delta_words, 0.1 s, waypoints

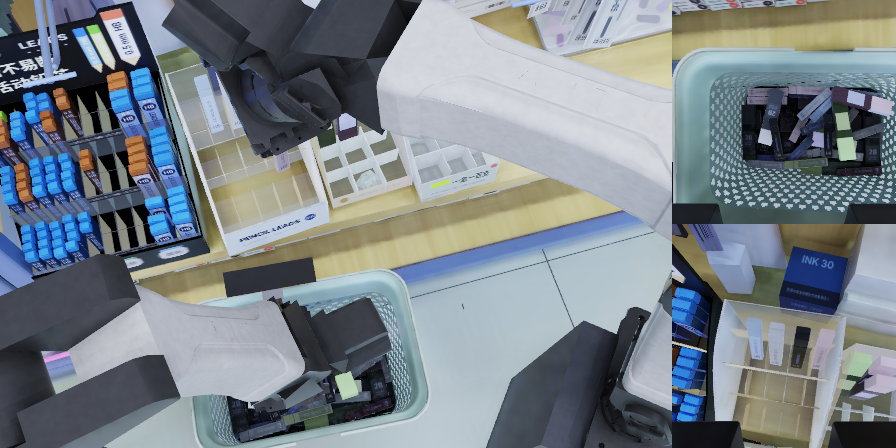R -54 600 324, -28 83 47, 87 1 50, 11. L -60 863 136, -14 95 28, 97 8 21, 21. Camera 775, 0 93 37, 100 0 0

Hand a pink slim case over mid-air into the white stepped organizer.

R down 17 away 12 tipnear 3 cw 6 tipright 2 close 11 L right 36 down 43 away 3 tipaway 2 cw 1 tipright 4 open 1
